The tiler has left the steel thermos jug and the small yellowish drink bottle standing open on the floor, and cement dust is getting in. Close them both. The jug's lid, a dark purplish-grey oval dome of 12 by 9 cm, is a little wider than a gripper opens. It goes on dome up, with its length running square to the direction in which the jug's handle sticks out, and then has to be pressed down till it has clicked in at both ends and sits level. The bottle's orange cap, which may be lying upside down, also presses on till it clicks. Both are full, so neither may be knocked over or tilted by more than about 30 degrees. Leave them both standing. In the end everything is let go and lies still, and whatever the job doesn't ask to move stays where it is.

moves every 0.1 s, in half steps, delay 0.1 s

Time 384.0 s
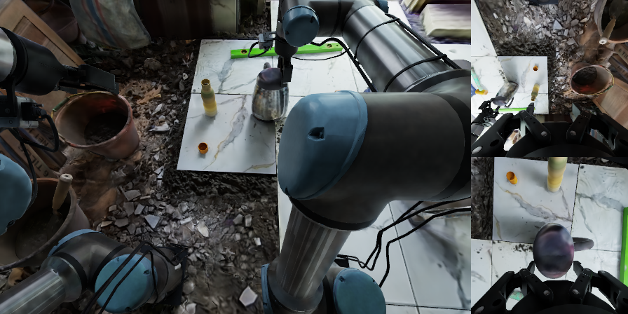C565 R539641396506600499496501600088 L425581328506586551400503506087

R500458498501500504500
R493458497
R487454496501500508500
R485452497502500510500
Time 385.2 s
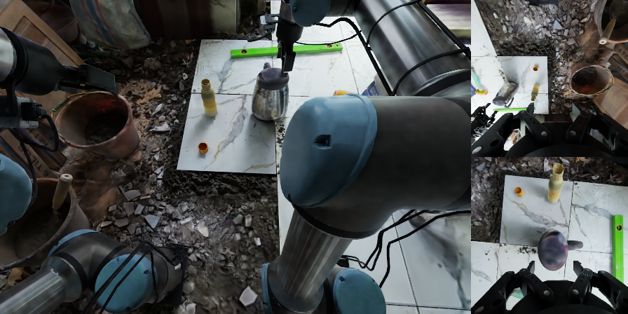C565 R536630395500600500496500600088 L425581328506586551400503506087

R502494500
R502496500
hold
hold
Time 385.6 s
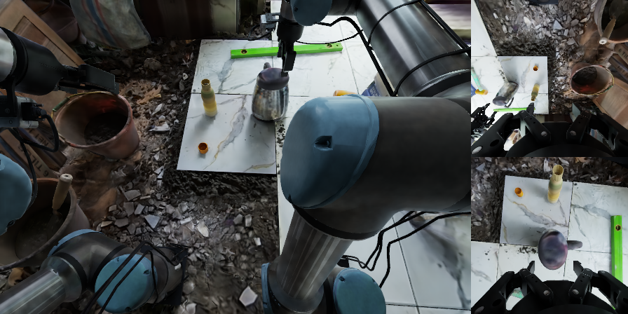C565 R536629395500600500496500600088 L425581328506586551400503506087

hold
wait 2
R432498464498488500500
R317494390500464500500
R319494391500464500500
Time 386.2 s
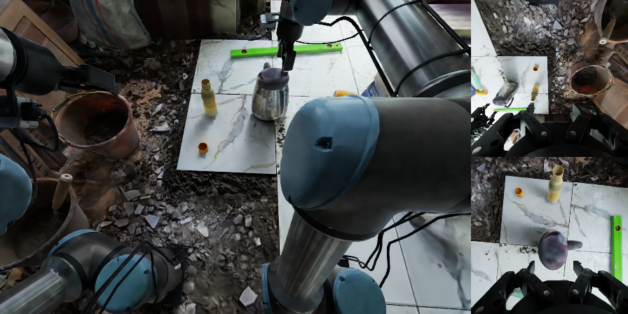C565 R534629394500600500494500600088 L425581328506586551400503506087

R291494362500458500500
R350496396500468500500
R399498425500478500500
R443500456500488500500
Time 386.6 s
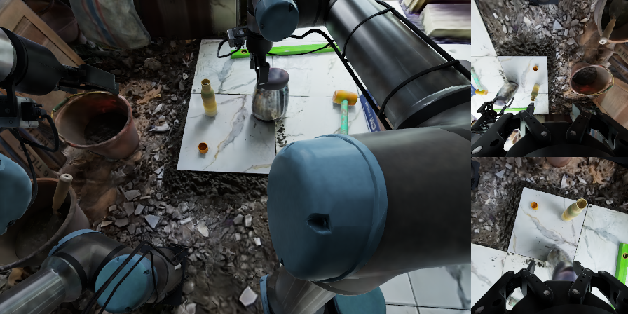C565 R512628380500600500479500598088 L425581328506586551400503506087

R471500477500494500500
R486500488
R493500495
hold
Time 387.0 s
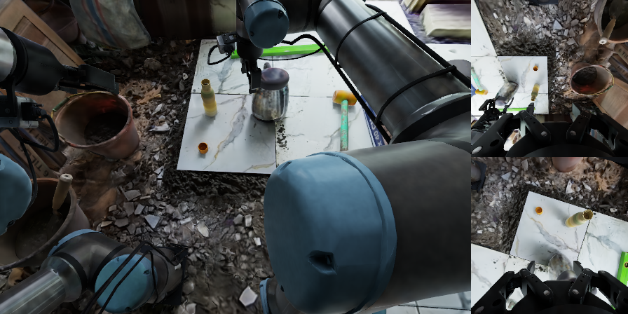C565 R506628376500600500475500597088 L425581328506586551400503506087

hold
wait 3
R487516498500498500500
R451556489500492500500
R397614470500482500500
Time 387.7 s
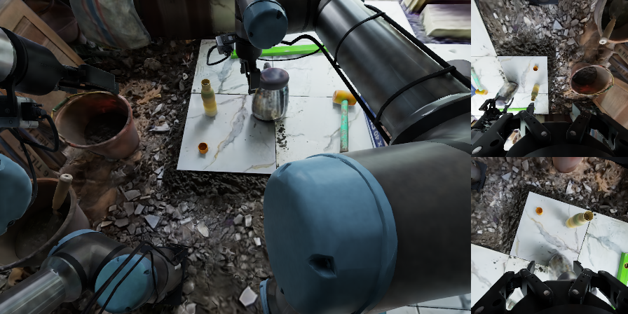C565 R506628376500600500475500597088 L425581328506586551400503506087

R340676440500470500500
R360656445500474498500
R334688415500468498500
R377642431498476498500
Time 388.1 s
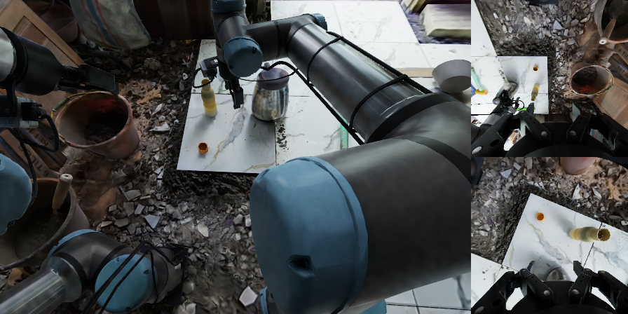C565 R491644371500600501466499594088 L425581328506586551400503506087

R357668400498472498500
R353682377498468500500
R383648396500474500500
R390644388500474500500
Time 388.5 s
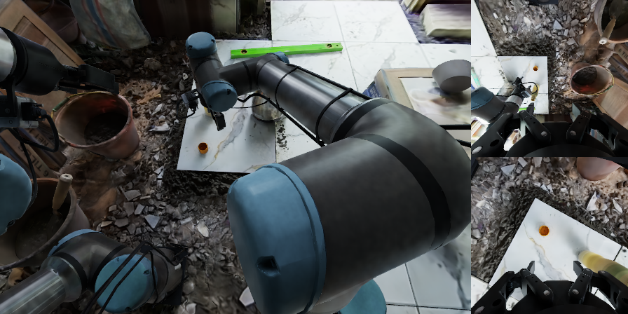C565 R474664361500600500455500589088 L425581328506586551400503506087

R417612405500480500500
R442580429500486500500
R465552454500492500500
R481530473
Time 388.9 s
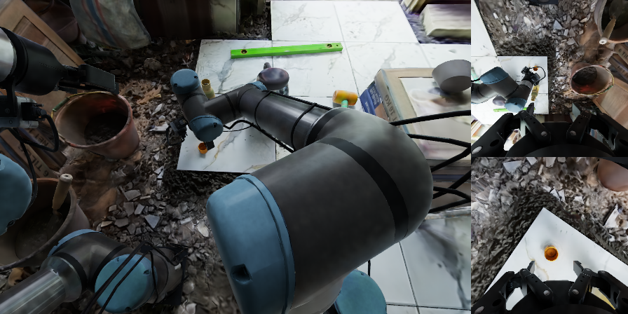C565 R463678349500600500447500585088 L425581328506586551400503506087

R492516487
R497508492
R499506496
R500504498
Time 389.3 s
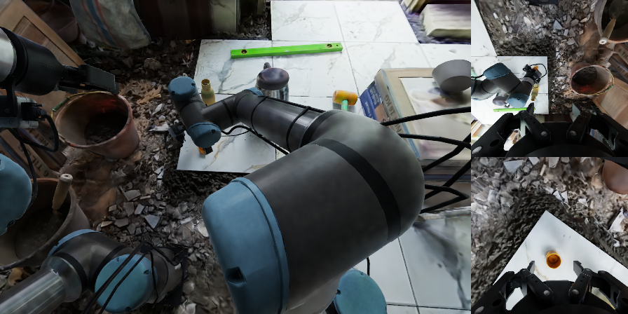C565 R461680347500600501446499584088 L425581328506586551400503506087

hold
hold
hold
hold
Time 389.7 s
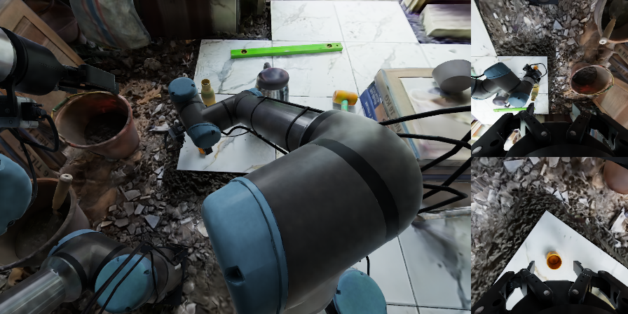C565 R461681347500600500446500584088 L425581328506586551400503506087

hold
R498502502500500500494
R498508502500500500494
R498516502500500500482
R497522505500500500482
R497520505500500500487
